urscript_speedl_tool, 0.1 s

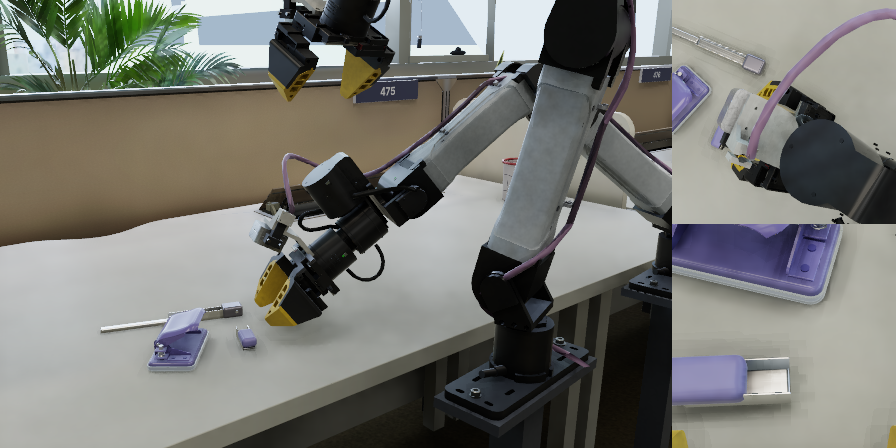R -91 344 826, -76 60 -25, -31 1 95, 63. L -21 58 837, -35 87 34, 72 2 69, 94. Camera 380, 0 27 96, 100 0 0

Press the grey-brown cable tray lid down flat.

speedl(in_tool([-0.021, 0.285, -0.069, -0.44, 0.15, 0.20]), a=5) # right
rq_move(107) # right
speedl(in_tool([0.000, 0.000, 0.000, 0.00, 0.00, 0.00]), a=5) # left
rq_move(0) # left
